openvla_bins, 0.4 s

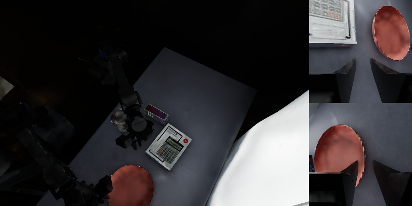R -202 387 815, 53 54 65, -80 58 16, 28. L -77 192 903, 7 89 45, -61 40 -68, 28. Camera 944, 0 -47 -88

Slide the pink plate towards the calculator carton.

136 136 137 128 128 128 82 128 128 128 128 128 128 83
